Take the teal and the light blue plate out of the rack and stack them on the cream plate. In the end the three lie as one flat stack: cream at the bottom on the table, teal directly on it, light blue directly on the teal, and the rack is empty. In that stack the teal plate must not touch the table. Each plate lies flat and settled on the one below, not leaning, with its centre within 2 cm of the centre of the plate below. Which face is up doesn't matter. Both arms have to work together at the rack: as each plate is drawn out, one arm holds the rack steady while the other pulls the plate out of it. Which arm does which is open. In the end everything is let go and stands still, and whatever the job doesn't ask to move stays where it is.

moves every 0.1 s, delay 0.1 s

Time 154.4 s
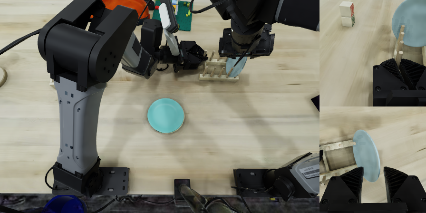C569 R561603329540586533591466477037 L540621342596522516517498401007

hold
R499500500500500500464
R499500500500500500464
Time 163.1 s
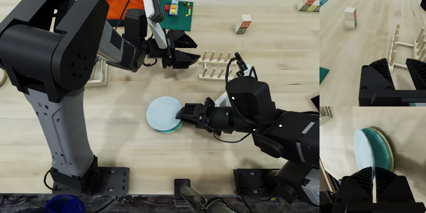C569 R513621287427563527560578481004 L530612340596522515516497401038

R501500504500501500513
R501499504500501500509
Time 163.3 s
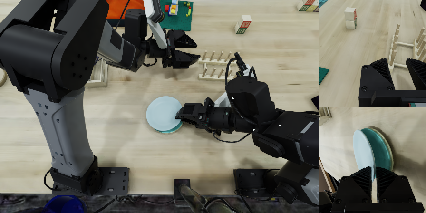C569 R513622287427563526560577481012 L530612340596522515516497401038

R500498504
R500497504
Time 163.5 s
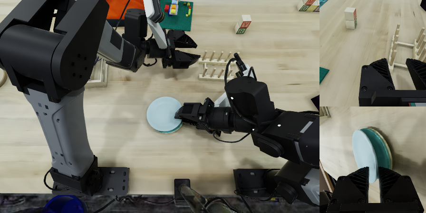C569 R513622287428564526561577480016 L530612340596522515516497401038

R500497504
R507495501
R514493497
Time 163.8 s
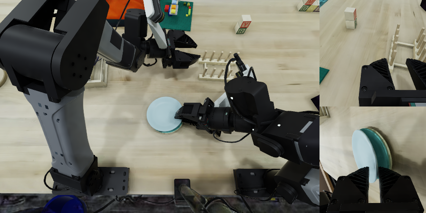C569 R513622287428564526561577480016 L530612340596522515516497401038

R519490494
R520488491
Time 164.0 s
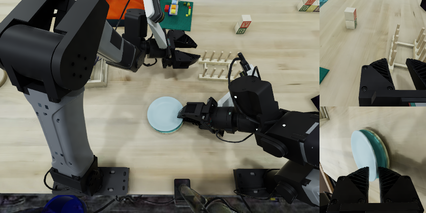C569 R516621287429564527561576479016 L530612340596522515516497401038

R516478491502498501506
R512468491502497501506
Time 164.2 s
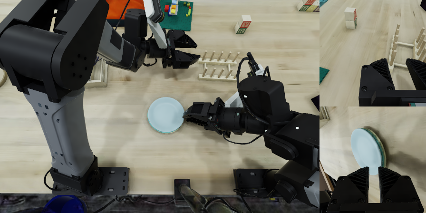C569 R520620286429565528561576477017 L530612340596522515516497401038

R506460497503497503506
R500453505506497505500
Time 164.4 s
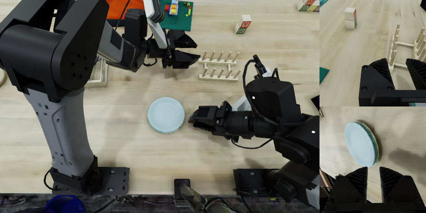C569 R523618283431568525563574475022 L530612340596522515516497401038

R497464505506497505500
R496477503505497503500
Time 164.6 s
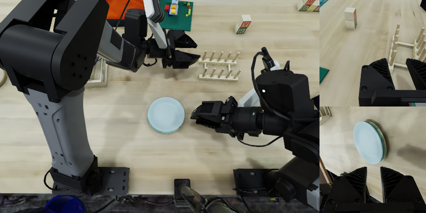C569 R524612284429566526562575477024 L530612340596522515516497401038

R497486501503498502500
R497487502503498502500
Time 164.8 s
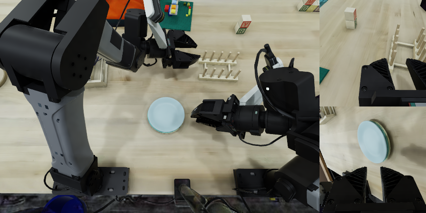C569 R524611284429565527561576478024 L530612340596522515516497401038

R497487502503499502500
R497487502503499502500
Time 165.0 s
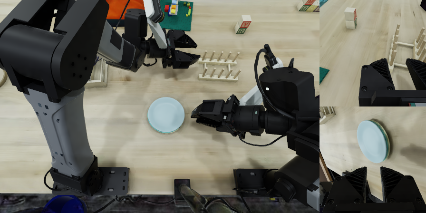C569 R524611284429565526561576478024 L530612340596522515516497401038

R497489502503499502500
R498493501
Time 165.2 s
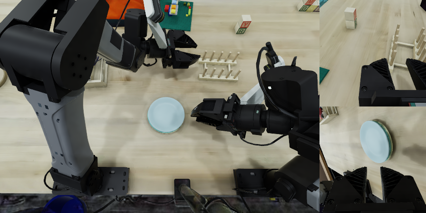C569 R523609284428564527561577480024 L530612340596522515516497401038

R499498500
hold
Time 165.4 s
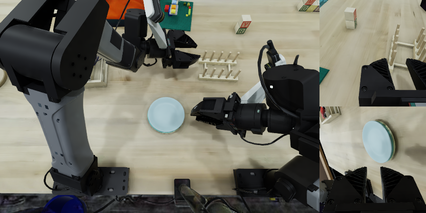C569 R523608284428563527560577481024 L530612340596522515516497401038

hold
hold
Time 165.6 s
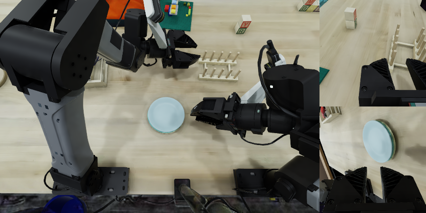C569 R523608284427563527560578481024 L530612340596522515516497401038

hold
hold
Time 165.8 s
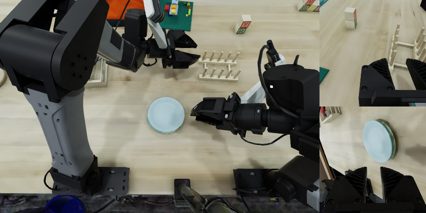C569 R523608284427563527560578481024 L530612340596522515516497401038

hold
hold
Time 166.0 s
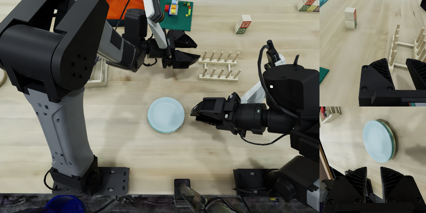C569 R523608284427563527560578481024 L530612340596522516516497401038

hold
hold
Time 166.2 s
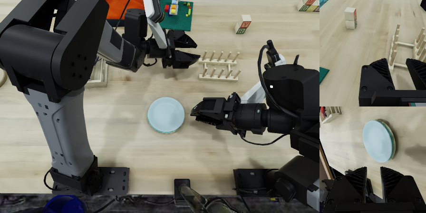C569 R523608284427563527560578481024 L530612340596522516517497401038

hold
hold
